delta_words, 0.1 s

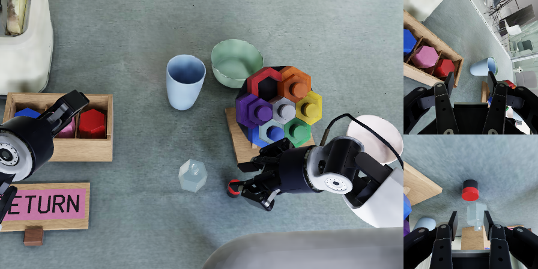R 171 780 422, -59 76 27, -40 2 -92, 40. L -123 660 458, 32 49 81, 60 -77 22, 57. Camera 845, 11 83 54, 99 -13 0

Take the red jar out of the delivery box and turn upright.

R right 0 tipaway 0 open 1 L right 2 up 3 away 10 tipnear 6 ccw 7 tipright 2 close 1
